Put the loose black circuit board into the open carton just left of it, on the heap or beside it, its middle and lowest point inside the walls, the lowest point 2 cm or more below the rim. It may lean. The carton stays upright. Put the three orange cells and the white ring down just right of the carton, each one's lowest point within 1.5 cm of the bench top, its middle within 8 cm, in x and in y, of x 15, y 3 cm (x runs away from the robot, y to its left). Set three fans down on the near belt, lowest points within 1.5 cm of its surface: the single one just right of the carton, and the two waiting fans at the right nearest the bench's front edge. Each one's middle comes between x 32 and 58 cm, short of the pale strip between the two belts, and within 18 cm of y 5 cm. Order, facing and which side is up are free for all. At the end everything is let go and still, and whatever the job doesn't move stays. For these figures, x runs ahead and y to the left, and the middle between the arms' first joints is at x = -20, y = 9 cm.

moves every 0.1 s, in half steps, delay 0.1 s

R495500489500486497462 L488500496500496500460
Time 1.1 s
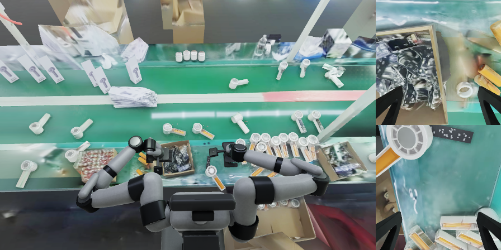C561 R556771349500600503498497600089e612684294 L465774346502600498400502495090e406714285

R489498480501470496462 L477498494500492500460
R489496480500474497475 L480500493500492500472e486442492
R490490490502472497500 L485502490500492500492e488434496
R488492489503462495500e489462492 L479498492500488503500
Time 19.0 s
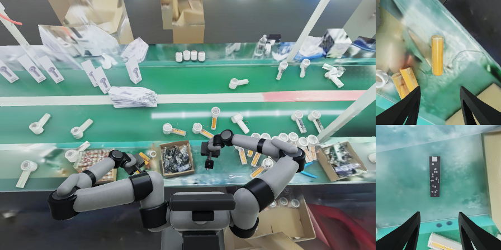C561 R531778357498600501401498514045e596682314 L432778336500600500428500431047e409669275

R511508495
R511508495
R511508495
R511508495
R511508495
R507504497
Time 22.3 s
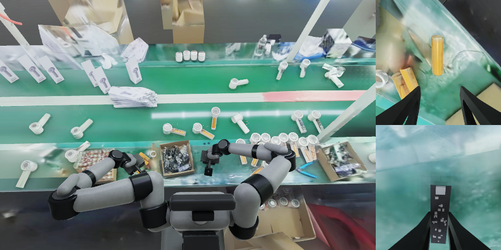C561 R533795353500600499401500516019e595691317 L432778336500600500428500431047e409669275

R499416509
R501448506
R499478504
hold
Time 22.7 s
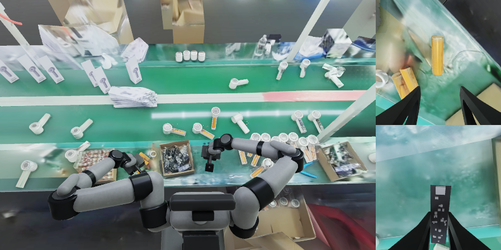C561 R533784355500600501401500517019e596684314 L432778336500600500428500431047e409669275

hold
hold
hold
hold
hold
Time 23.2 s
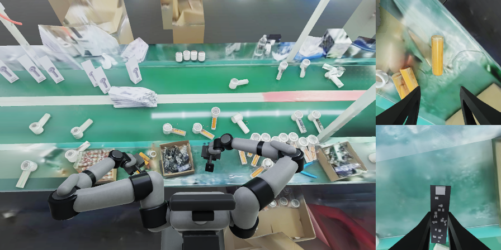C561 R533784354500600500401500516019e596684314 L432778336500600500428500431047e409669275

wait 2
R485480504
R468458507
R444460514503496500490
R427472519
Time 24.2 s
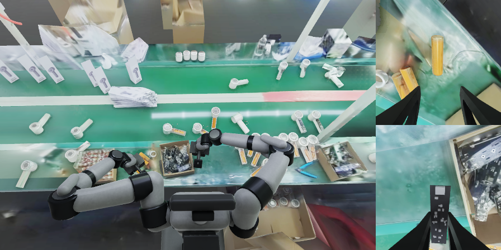C561 R514776358500600500401500513019e587686323 L432778336500600500428500431047e409669275

R425506513500498500490
R425510516
R425510516
R430522512
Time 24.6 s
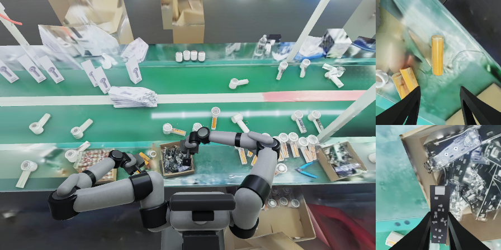C561 R500777360501600500401501512019e578692329 L432778336500600500428500431047e409669275

R439532510499498502490
R450536509
R461526509
R475524507
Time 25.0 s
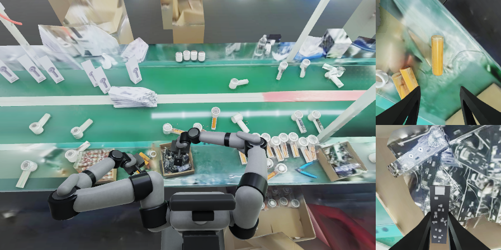C561 R490783361500600499401500511019e570698332 L432778336500600500428500431047e409669275

R488526506
R495526507
R495522504
R494520501
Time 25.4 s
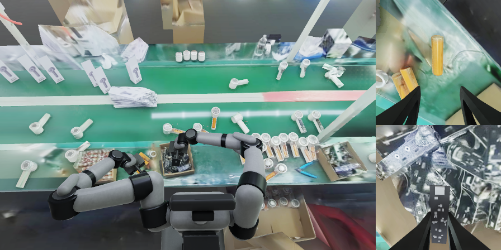C561 R489787362501600499401501512019e567701333 L432778336500600500428500431047e409669275

R494518501
R496518502
R496518502
R496518499
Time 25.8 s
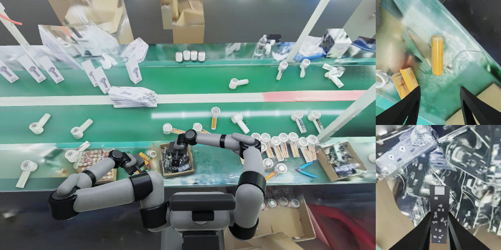C561 R489789362501600499401501512019e566702333 L432778336500600500428500431047e409669275

R496514499
R496510502502498501517
R498506503502498501517
R496506502502500501515
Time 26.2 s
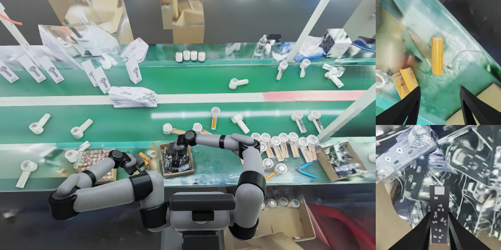C561 R489791362501600499401501511032e566703333 L432778336500600500428500431047e409669275

R496506502
R496506502
R498506503
R498504503
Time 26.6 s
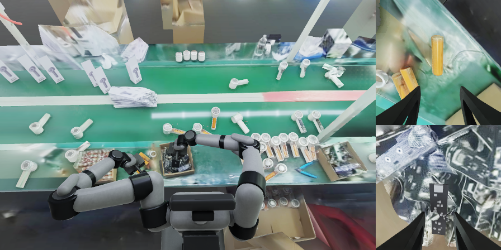C561 R489791362501600499401501511034e566703333 L432778336500600500428500431047e409669275

hold
hold
hold
hold
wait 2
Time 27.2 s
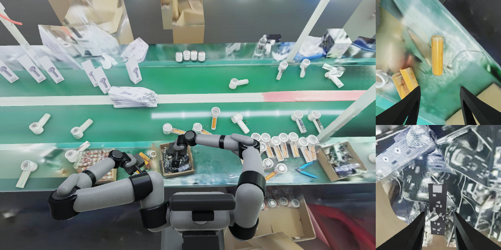C561 R489791362501600499401501511034e566703333 L432778336500600500428500431047e409669275

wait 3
R507474497503502500500
R512448496503504500500
R544432490506510499500
R580434491510518497500
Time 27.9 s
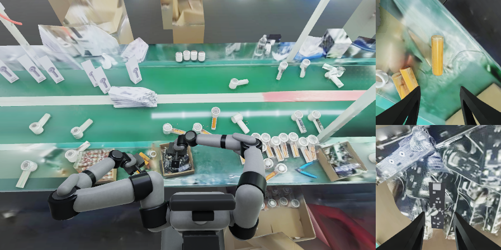C561 R490784361499600502401498514034e571698331 L432778336500600500428500431047e409669275

R594456488509520494517
R588476487506518495517
R572482485507516497510
R570482484507514497500
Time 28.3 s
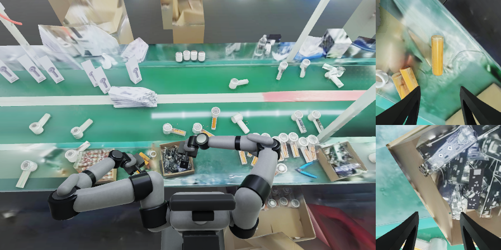C561 R506778357502600507403500526049e583689325 L432778336500600500428500431047e409669275

R574484486507514497500
R571488489507514497500
R571490489508516499500
R574492486508516499500
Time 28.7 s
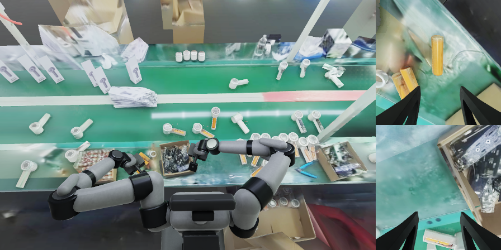C561 R520776354505599512406500535049e592683318 L432778336500600500428500431047e409669275

R572492485508514496500
R571492489508514496500
R570492488508514499500
R571494487507516497500
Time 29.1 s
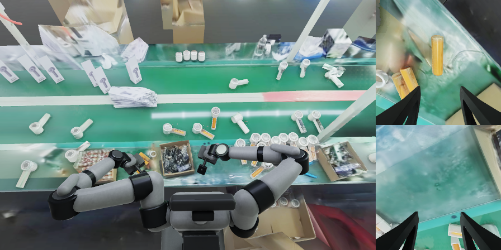C561 R534776351508598516410500544049e599679309 L432778336500600500428500431047e409669275

R572494485508516496500
R569490485508514496500
R569492485508514496500
R569492490508516496500
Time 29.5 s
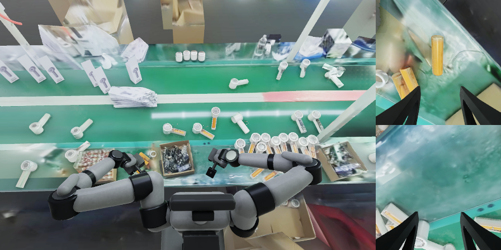C561 R549776347513597519415501553049e604674299 L432778336500600500428500431047e409669275

R569492485507516497500
R566492486507514497500
R569492485508514496500e507474449
R568492484508516496500e503474451
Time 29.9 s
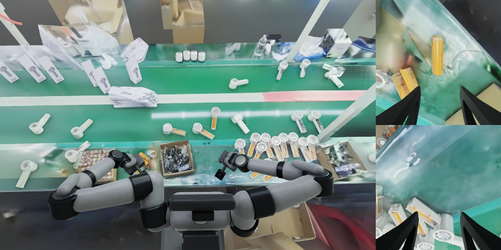C561 R562776343518596521421501561049e607671289 L432778336500600500428500431047e409669275

R569492490508516496500
R572490495509516494500
R575494487506516495500
R573494488506516495500
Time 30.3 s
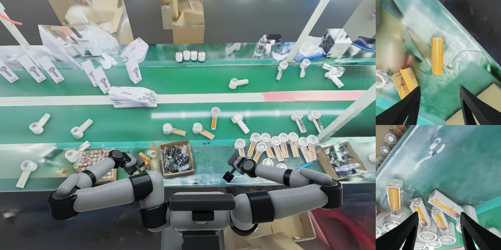C561 R575776340523595523428501569049e608668279 L432778336500600500428500431047e409669275

R574494489506516495500
R569496485506514495500
R566498486505514493500
R541498490502508497500
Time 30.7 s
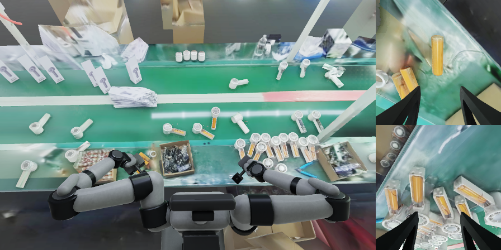C561 R589776337530593524435501576049e608666272 L432778336500600500428500431047e409669275

R532500496504506498500
R531502495504506498500
R533504492502508497500
R527502492501506498500
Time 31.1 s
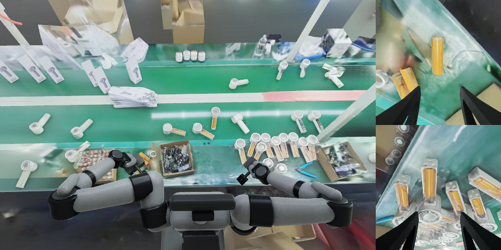C561 R595776336532591525438501579049e608666269 L432778336500600500428500431047e409669275

R521502495501504498500
R519504494501504498500
R513504495e507508490
R515504493500504500500e507508490
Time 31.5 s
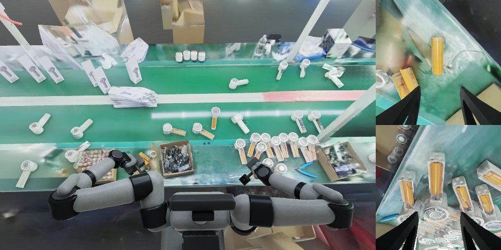C561 R599777336534590526440500580049e609666267 L432778336500600500428500431047e409669275

R510504490
R506506485497504500500
R506504492
R505502493
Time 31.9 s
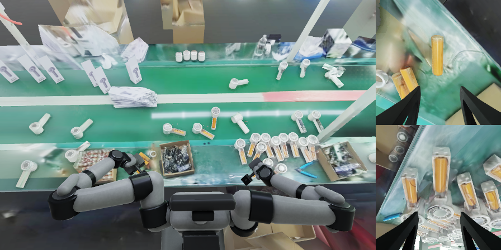C561 R601777335534591525441500581049e609667266 L432778336500600500428500431047e409669275

R502500497
hold
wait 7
R493528500498498499495
R486554502500494500495
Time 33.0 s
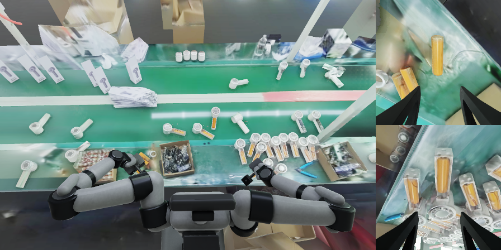C561 R602778335535590524442501582049e610669269 L432778336500600500428500431047e409669275

R485574504500494500500
R488578499
R493554500
R492538501
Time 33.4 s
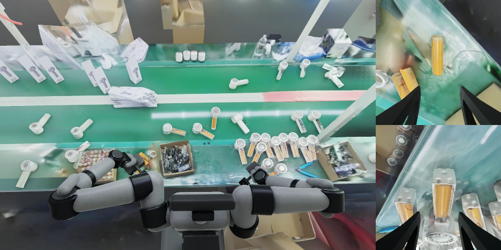C561 R600792334535591524440502580045e611674279 L432778336500600500428500431047e409669275

R494532508
R497524505502498501460
R493510503500498503460
R495500507502500501469
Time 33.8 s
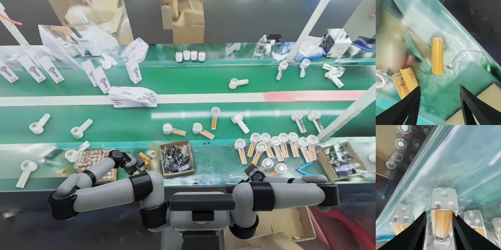C561 R600796334535590525440501580023e611677283 L432778336500600500428500431047e409669275

R498498506502500501477
R498500506502500501477
R498500506502500501477
R498486506
R498476506
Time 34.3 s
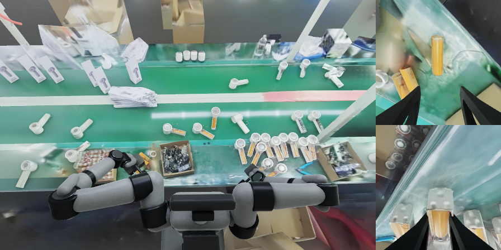C561 R600796334535591525440501580023e611676281 L432778336500600500428500431047e409669275

R498450506
R497432505
R499422504
R504420505
